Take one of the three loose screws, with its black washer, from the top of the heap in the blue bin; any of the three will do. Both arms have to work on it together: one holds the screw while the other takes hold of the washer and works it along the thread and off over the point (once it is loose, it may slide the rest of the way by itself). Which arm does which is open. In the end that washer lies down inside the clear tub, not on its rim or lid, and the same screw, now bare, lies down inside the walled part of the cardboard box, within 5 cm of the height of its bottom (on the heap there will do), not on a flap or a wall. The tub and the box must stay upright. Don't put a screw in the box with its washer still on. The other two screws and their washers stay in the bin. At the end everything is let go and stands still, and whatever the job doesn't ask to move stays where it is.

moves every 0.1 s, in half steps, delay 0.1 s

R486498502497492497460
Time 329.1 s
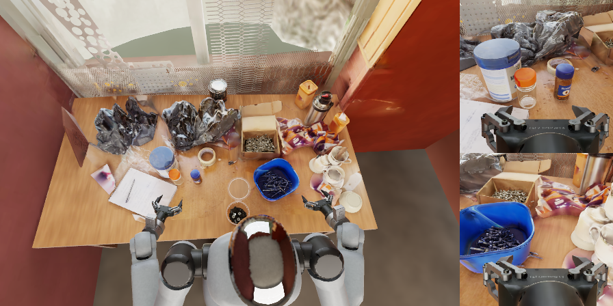C565 R597794330478560577596501527103e594750186 L423790325516557581598502479102e432743176

R472496505496484493460
R446490514492468488460
R423488517488456483460e640468561
R405480525487444479460e679454603
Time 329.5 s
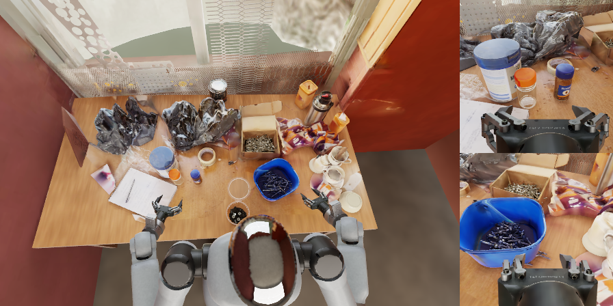C565 R590793332470566569591497542055e607746192 L423790325516557581598502479102e432743176

R391482521484436476472
R390482524483434474487
R389494514479430469500e673290788
R405528512479430469500e588278818
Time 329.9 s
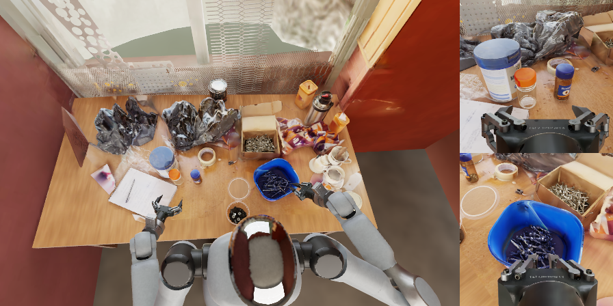C565 R568789337456577546565492576021e645722226 L423790325516557581598502479102e432743176

R423556517481430468500e498264831
R468584511484438470500e441318774
R495598504484442471500e415392714
R509586497484458478500
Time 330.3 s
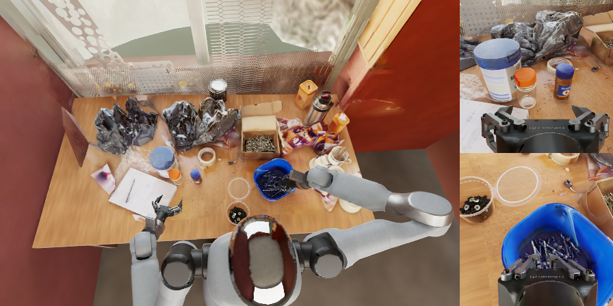C565 R555803338459591511517495598021e647684284 L423790325516557581598502479102e432743176

R507564502491470484500
R503540501495480491500
R502524499496488495500
R503510501
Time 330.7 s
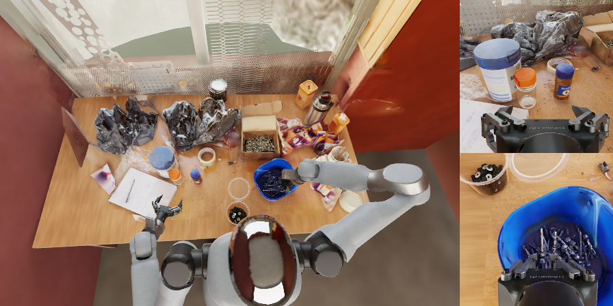C565 R555811338465594501502499600021e638680301 L423790325516557581598502479102e432743176

hold
hold
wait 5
R500506500
R500510500
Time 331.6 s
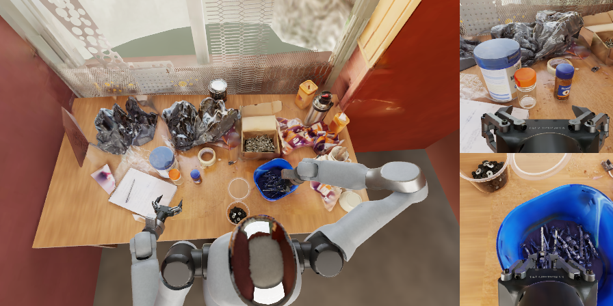C565 R556812338466594500500500600021e636680303 L423790325516557581598502479102e432743176

R501512502
R499512503
R501512502
R501512502
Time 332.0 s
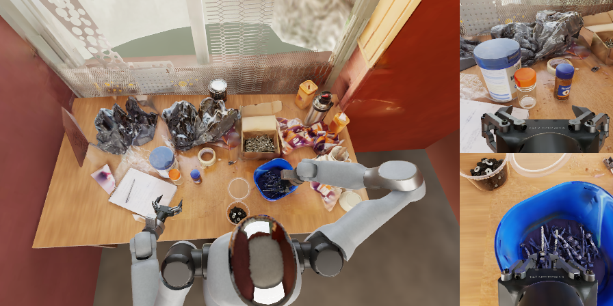C565 R556815338466594500500500600021e636681305 L423790325516557581598502479102e432743176

R501514502
R501514502
R501512502
R501512502
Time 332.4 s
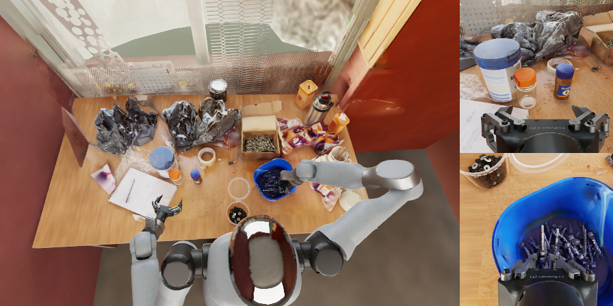C565 R556817339466594500500500600021e635682306 L423790325516557581598502479102e432743176

R500512500
R500512500
R501508502
hold
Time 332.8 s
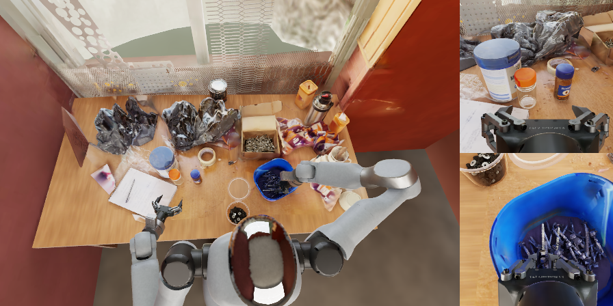C565 R556819339466594500500500600021e635683307 L423790325516557581598502479102e432743176

hold
hold
hold
R498500501500500500479 L515494501503506501460
R498500501500500500479 L530490503503510503460
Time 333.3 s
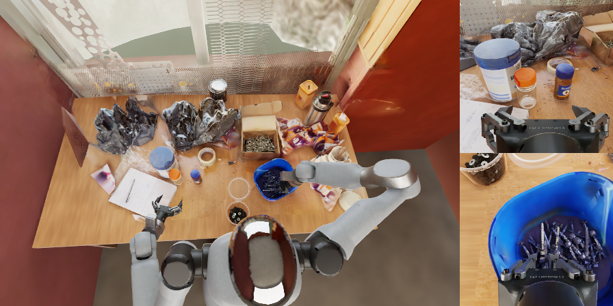C565 R556820339466594500500500600011e634684307 L424790325517556581598502478093e430742176

R498500501500500500489 L561482505506522504460e465468497
R501500502500500500491 L585470508510532505464e452464501
R501484502500500500491 L603466506513538506476
R500468500500500500491 L616462508513542508487
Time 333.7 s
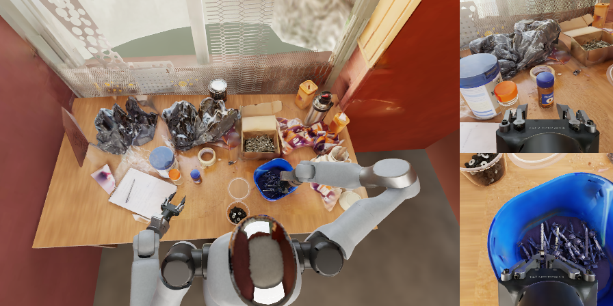C565 R555819339466594500499500600010e636683305 L439784327531552580591508459042e423738178

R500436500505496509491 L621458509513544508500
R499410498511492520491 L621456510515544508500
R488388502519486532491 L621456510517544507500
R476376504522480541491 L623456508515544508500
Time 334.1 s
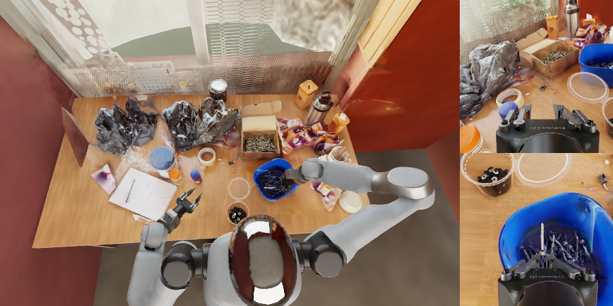C565 R555805339457590503494494600006e641680296 L461778329549547573576518437039e412738184

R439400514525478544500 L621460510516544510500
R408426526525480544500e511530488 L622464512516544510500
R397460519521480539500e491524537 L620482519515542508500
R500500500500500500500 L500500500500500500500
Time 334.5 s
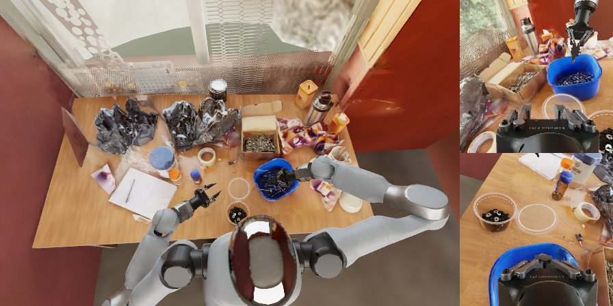C565 R540786343430570508483472595000e648683284 L486770331568544559551530419039e396743202

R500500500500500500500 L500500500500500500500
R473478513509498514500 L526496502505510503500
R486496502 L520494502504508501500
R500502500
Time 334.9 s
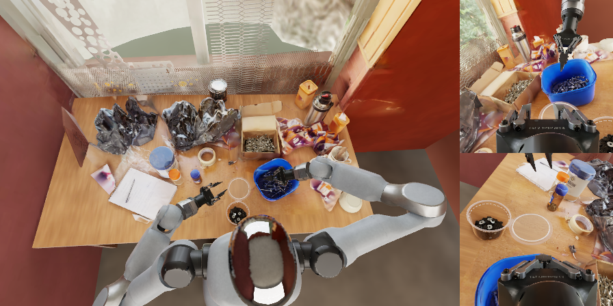C565 R537785343427567509483469594000e647685285 L490769332570543557547532418039e392743210

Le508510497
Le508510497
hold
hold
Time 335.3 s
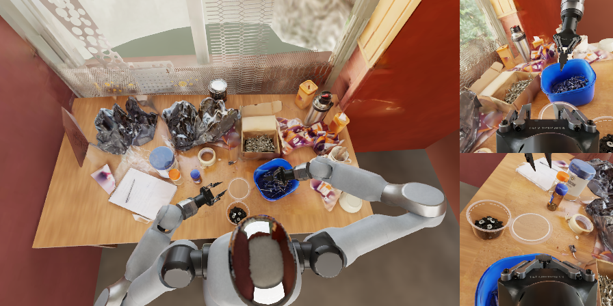C565 R537785344427567509483469594000e647685285 L490769331570542557547532418039e392744209

hold
R511508496496504495520
R520514491492510490520
R537526484485518480516
R549538477480524473505
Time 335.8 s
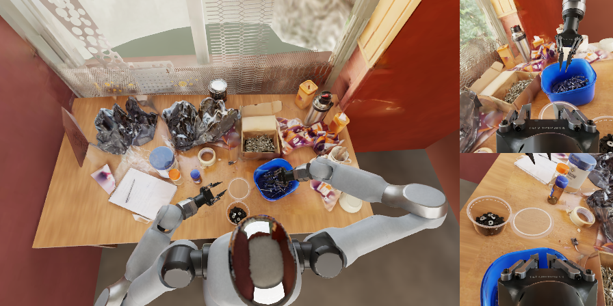C565 R542789342434574510488476596019e647684285 L489769332570543557547532418039e393744209

R549556475477532468500
R544574475473536463500
R527580479474530465500
R512578485475526468500
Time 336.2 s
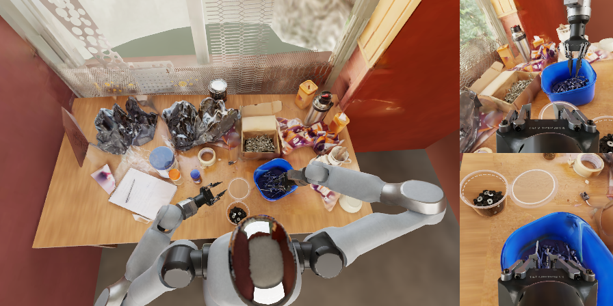C565 R551801339454588510507493599019e645682289 L489769332570543557547532418039e393744209

R504564494485516480500
R500550500495504491500
R503534497
R502520499e482488521
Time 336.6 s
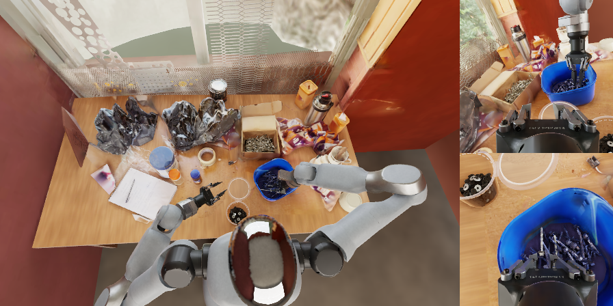C565 R552813338467594505517500599019e638683302 L489769332570543557547532418039e393744209

R500508500e484484516
R505504503
hold
hold
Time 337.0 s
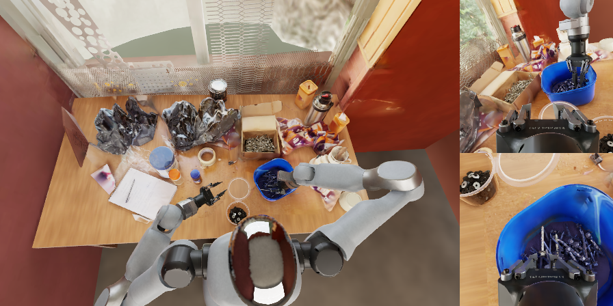C565 R552814338467594505516500599019e636682305 L489769332570543557547532418039e393744209

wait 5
R500504500
R500510500
R501514497
R501514497500502500500
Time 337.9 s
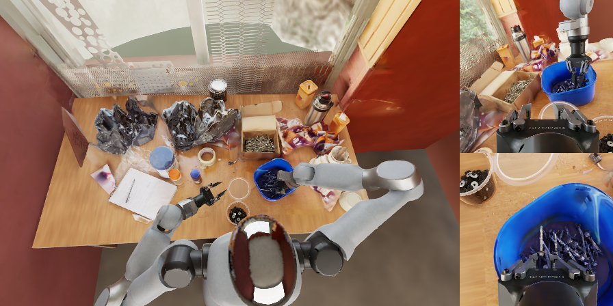C565 R552815338467594506517500599019e635682306 L489769332570543557547532418039e393744209

R501510497e489490510
R501510497e484486514
R502510499
R502512499
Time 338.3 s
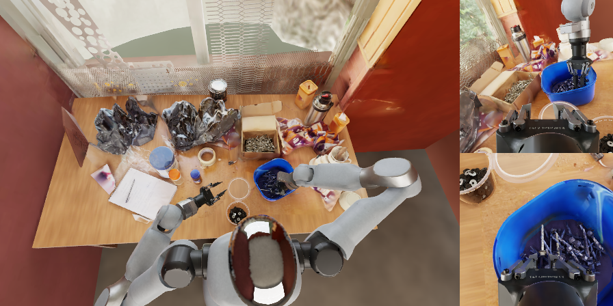C565 R552818338467594506518500598019e633681308 L489769332570543557547532418039e393744209

R499514498
R501510497
R500504500
R500502500e495494504
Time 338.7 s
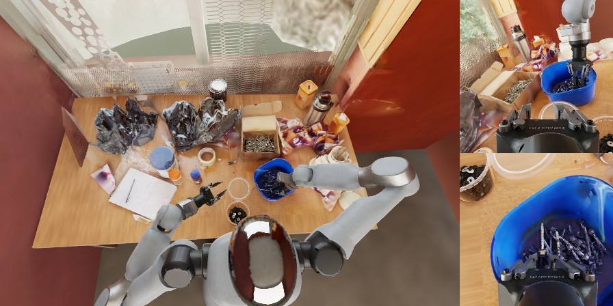C565 R552819338467594506518500598019e633682309 L489769332570543557547532418039e393744209

hold
hold
hold
hold
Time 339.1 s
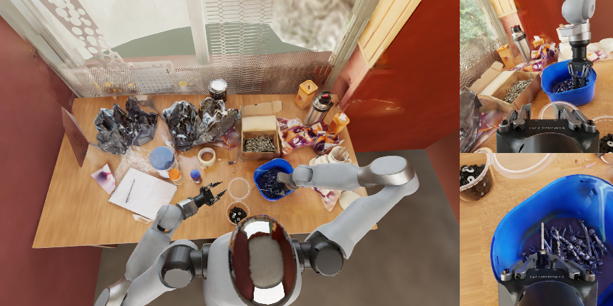C565 R552820338467594506518500598019e632681309 L489769332570543557547532418039e393744209

R498500501
R496500501
R496500501500500500480
R498502501500500500480
R500502500500500500489
R500502500500500500491
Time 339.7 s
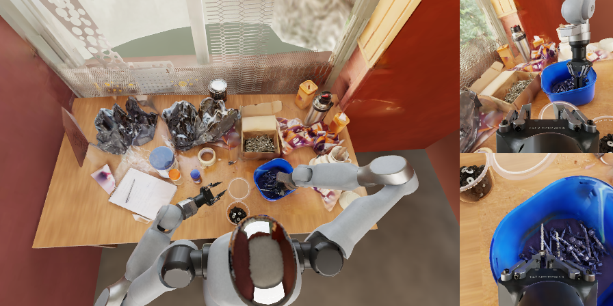C565 R552820338467594506518500598010e632681309 L489769332570543557547532418039e393744209

R500502500500500500491
R500502500500500500491
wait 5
R502490499
R502478499
R500450500504496507491
R496428499508490512491
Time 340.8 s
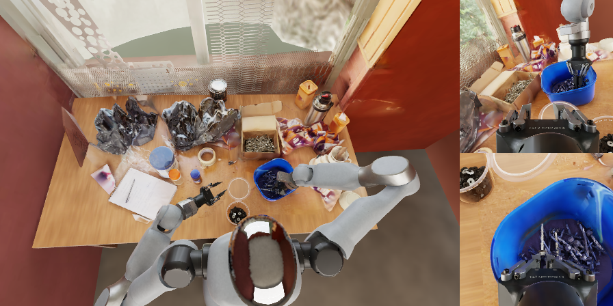C565 R552815338465594506516499599010e635680304 L489769332570543557547532418039e392744210

R492398501518478528491 L512502504501504502500
R484374503528468541491 L526506508503508503500
R456386514531468542491 L548512518506516504500
R422404524530466545491 L567518524506524506500
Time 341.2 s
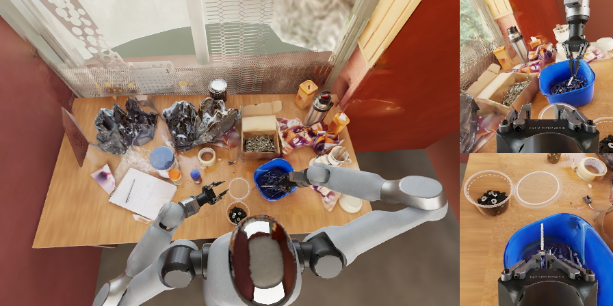C565 R547794339441580512497483599010e644678290 L495771333573543553541534416039e390747219

R409440526528468539491 L571526531509528508500
R411474531524472534491e480528559 L574532532509530508500
R422490519518476528491 L564532529506522504500
R440496518515482520491 L556528528505514503500
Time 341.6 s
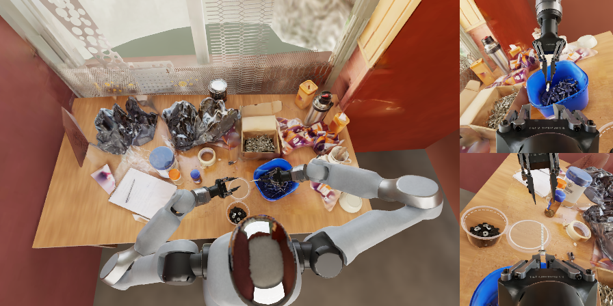C565 R530785344422561510484465592010e644681292 L509775338579544542524541412039e389754238

R461498509508488512491 L547526520503506501500
R477498506504492507491 L538520519
R491498503 L528516514
L521512514
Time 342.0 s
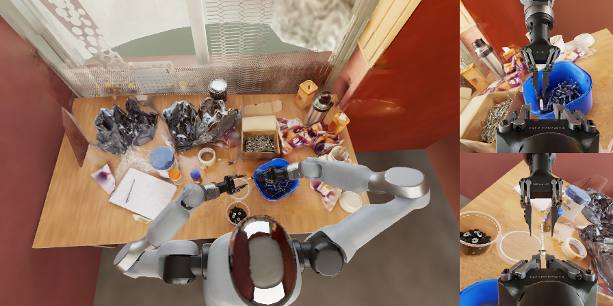C565 R523784346416554507480458589010e640684299 L518780342581544539520542412039e395762248

L514508510
L511504507
L504502505
hold
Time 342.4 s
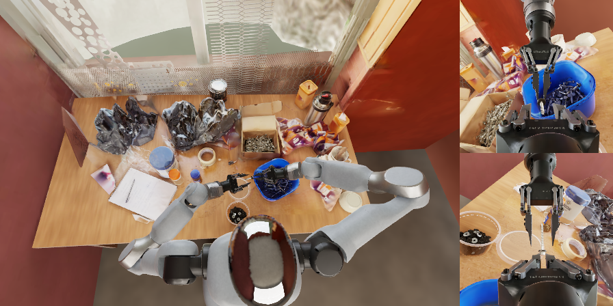C565 R523784346416554507480458588010e640684300 L521782344581544539520542412039e398764250

hold
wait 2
L508502504499502498487
L515506506501504496487
L512506504501502496491
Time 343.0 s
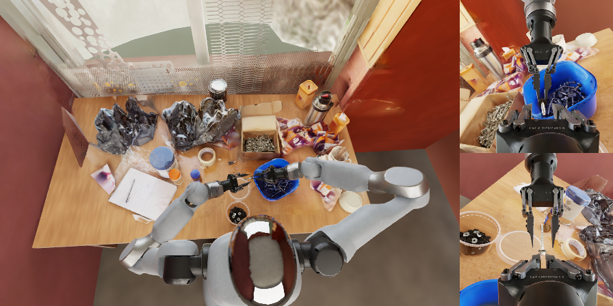C565 R523784346416554507480458588010e640684300 L522782345582543539520542412032e398765251

L508506504
L505502503499502498480
L504502501499502498480
L500502500500500500487
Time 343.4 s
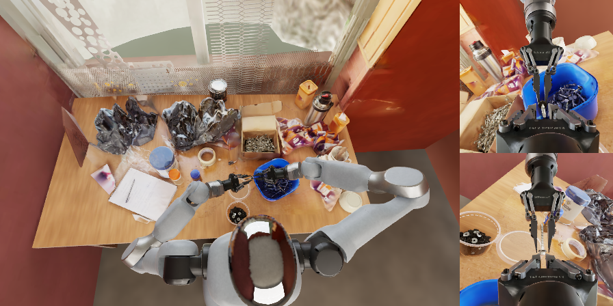C565 R523784346416554507480458588010e640684300 L523783346583541538520542411017e400766251

L500500500500500500494
L500500500500500500494
L500500500500500500494
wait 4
L497498499
L495498497
L487494494
L480490490
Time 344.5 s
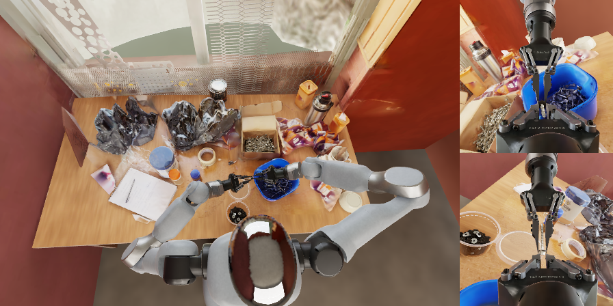C565 R523784346416554507480458588010e640684300 L523782345583541538520542411014e399765251

L471486489
L465482484
L463482485
L465482484
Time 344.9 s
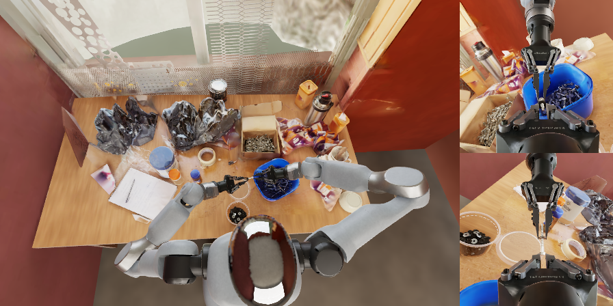C565 R523784346416554507480458588010e640684300 L517780343583541538520541411013e395761247

L468484485
L472486486
L482490489
L487492494
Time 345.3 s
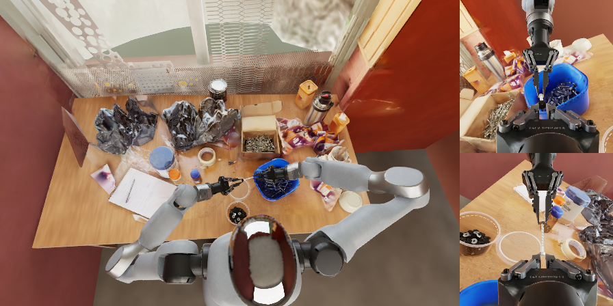C565 R523784346416554507480458588010e640684300 L511777340583541538520542411013e390756243

L496494495
L501498496
L503500495
L501500496
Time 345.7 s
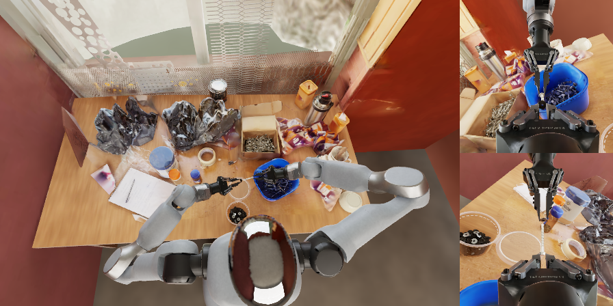C565 R523784346416554507480458588010e640684300 L509776340583541538520542411013e389755242

L501498496
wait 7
R505502515497504499491 L499506490499504504490
R510502530494506496491 L498510480501508510490
R522502560492512488491 L494518462502518518490
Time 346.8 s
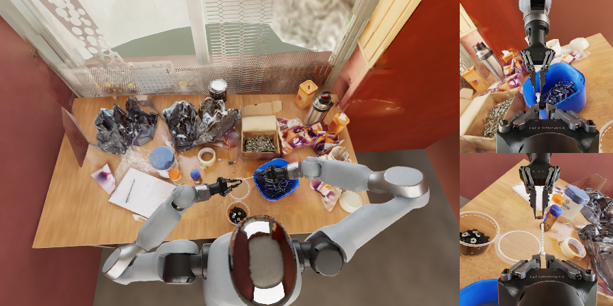C565 R524784347416554507481459589010e639683300 L509777338583543536517542411013e388753242

R529500583488516483491 L491522446502524525490
R537498606485518480491 L487528435504530532490
R542500621484520478491 L487532422504534537490
R545500629486522477491e458486545 L485534423504534537490
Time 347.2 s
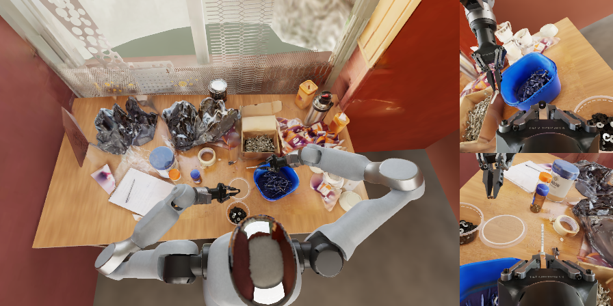C565 R530786364425566509488473595010e634679306 L506783326577559522491544411013e384747247

R544500627484522476491e452492547 L487534422503536535490
R543504625482524477491 L492546431503536535490
R544504627484524478491 L496558442503534535490
R542532615484522478491 L505568458501534535490
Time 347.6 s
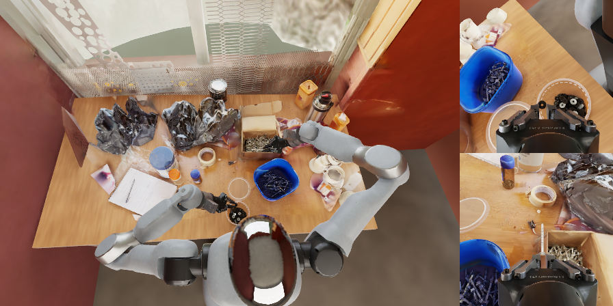C565 R540787388440579510500487599010e623677317 L503793311562579505457539419013e384746257

R538556608482522477491 L508576472501536535490
R525584570482520478491 L511578488502530531490e545526592
R514598542488518483491 L509576497501524527490e539510586
R506592511493510492491 L504564501501514515490
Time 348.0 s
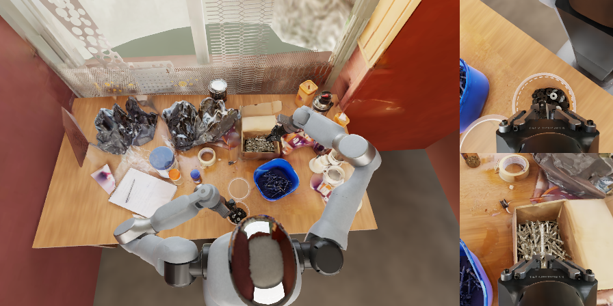C565 R546799406454588508514498599010e608684329 L504808306541591495431527432013e392753272

R501576502 L506552500
R501552502 L502538499e496488512
R500538500 L503530497e494480521
R498522501 L497518505
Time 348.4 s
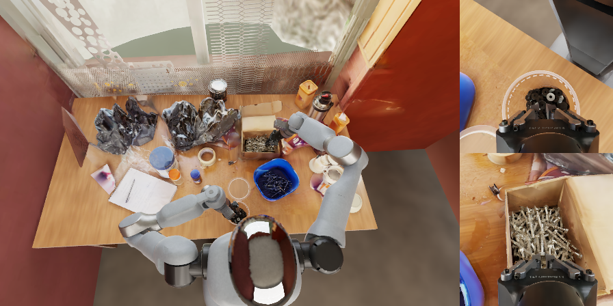C565 R547813407456590508517500599010e603692333 L506817305538592493428525435013e395754277

R498514501 L497512503
R498506501 L499506504
L499504503e497490511
Le497490511
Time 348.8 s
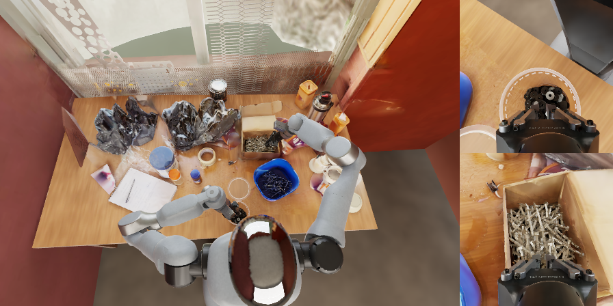C565 R547815407457590508517500599010e603694333 L506819305537592493428524435013e394752279

L497502503
hold
L499502503
L499500503
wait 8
R500500500500500500514 L501500502500500500514
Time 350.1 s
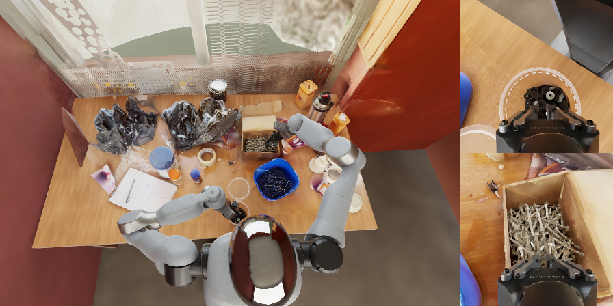C565 R547815407456590508517500599010e603694333 L506819306537593493428524435013e394751280

R500500500500500500513 L500500500500500500513
R500500500500500500510 L500500500500500500510
Le499492509
R500486500 L498486501e495484516
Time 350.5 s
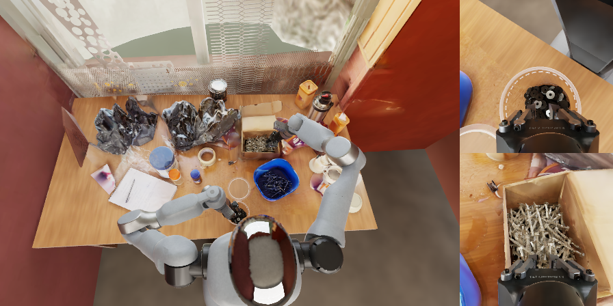C565 R547815407456590508517500599021e603694333 L506819306537593493428524435024e394751280

R500474500 L496474501
R500444500 L496444499
R502420499 L493418498
R501416502 L495414504e487456532
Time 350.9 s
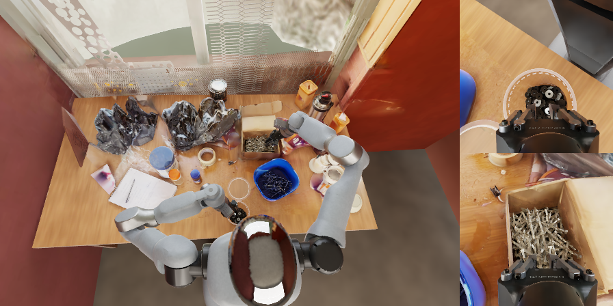C565 R546808406456590507517500599021e604690332 L504812306536593493428523435024e392746283

R501424502 L497422503e488452533
R499448498 L496448501
R500466500 L497468499
R501486497 L499486498
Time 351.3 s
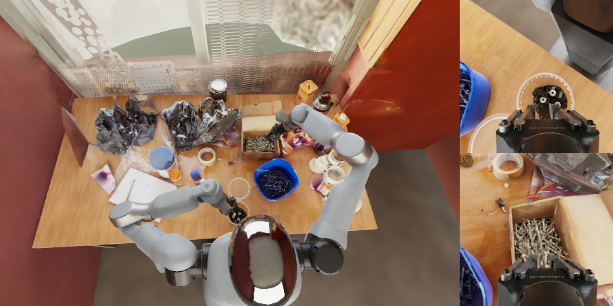C565 R546795407456590508517500599021e606682329 L503799306537593493428524435024e390739287

R502494499 L502494499e497484511
Le497484509
hold
hold
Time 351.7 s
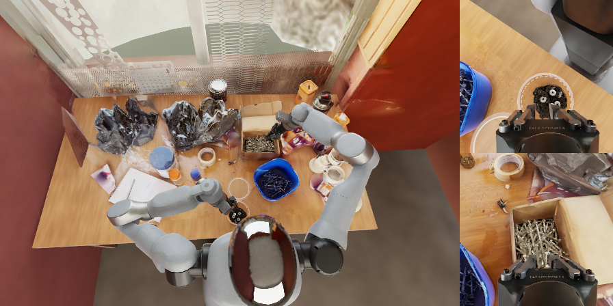C565 R546794407456590508517500599021e606681329 L503797307537593494428524435024e389737288

hold
hold
hold
hold
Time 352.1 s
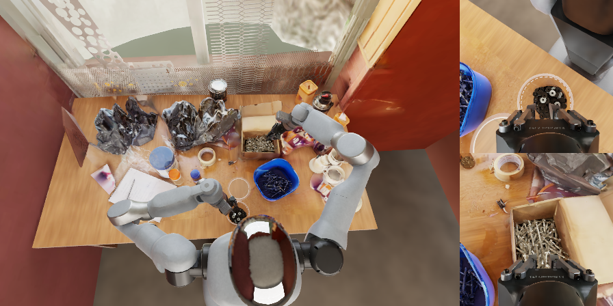C565 R546794407456590508517500599021e607681329 L503797306537593493428524435024e389737288

hold
hold
hold
hold
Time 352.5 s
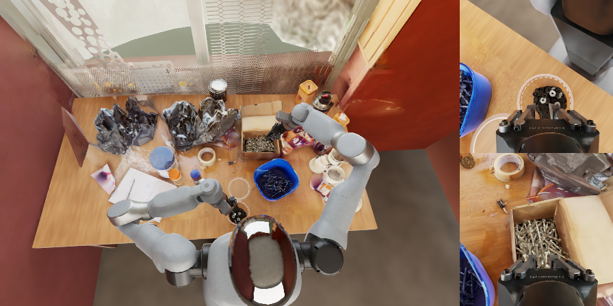C565 R546794407456590508517500599021e607681329 L503797306537593493428524435024e389737288

hold
hold
hold
hold
